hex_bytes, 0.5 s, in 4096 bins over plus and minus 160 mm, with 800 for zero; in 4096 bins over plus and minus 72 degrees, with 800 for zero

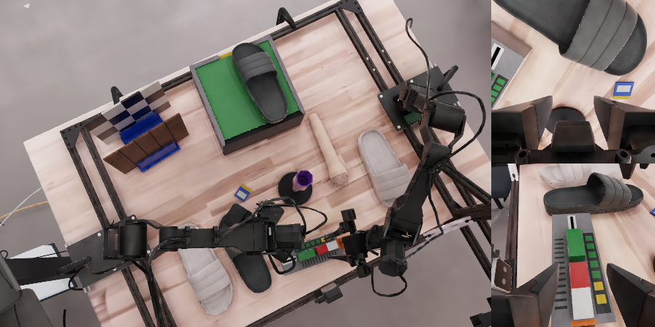R 240 1286 5, -78 59 -19, -23 0 97, 44. L 53 1271 52, 11 98 16, -83 1 55, 47. Camera 1386, 1 98 18, 100 -1 0

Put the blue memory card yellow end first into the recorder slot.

8027F88007FF8087FE7366F0A4697A7F580881167A
